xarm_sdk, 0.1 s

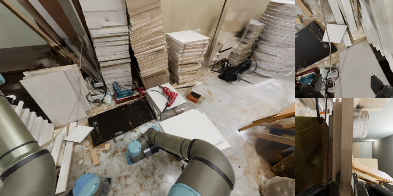R 283 -175 231, 46 -89 0, 0 0 100, 24. L 265 685 562, 46 -2 -89, 1 100 -2, 88. Camera -73 -12 987, 70 2 -71, 5 -100 2
right.set_servo_cartesian([283.4, -175.1, 231.4, 90.0, 0.1, 27.5])
right.set_gripper_position(229)
left.set_servo_cartesian([265.1, 684.6, 562.0, -178.8, 27.3, 179.8])
left.set_gripper_position(850)

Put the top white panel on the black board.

right.set_servo_cartesian([283.2, -174.1, 238.3, 91.0, 0.2, 27.5])
right.set_gripper_position(15)
